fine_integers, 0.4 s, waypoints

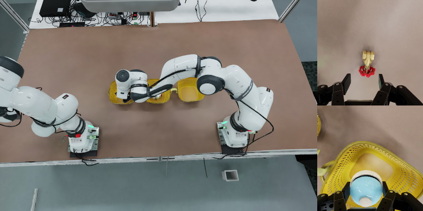R 251 229 89, 20 15 -97, -58 81 0, 65. L 155 776 102, 21 -35 -91, 86 51 0, 60. Camera -303 -4 1197, 37 -1 -93, -3 -100 -1
25128,22887,8894,-8831,27600,1143,6495,15522,77646,10192,13618,24039,-2885,6024

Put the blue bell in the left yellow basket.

26520,24753,2295,-8917,27385,1276,2474,15534,77648,10188,13610,24037,-2878,5984
